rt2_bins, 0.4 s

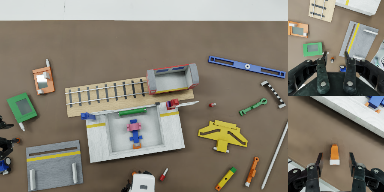R 256 38 67, 15 11 -98, 60 -80 0, 48. L 431 401 270, 1 -1 -100, -91 -41 0, 44. Camera 454 15 873, 15 -1 -99, 0 -100 1

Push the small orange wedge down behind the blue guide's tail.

0 128 128 128 128 128 128 117 127 128 127 128 128 128 127
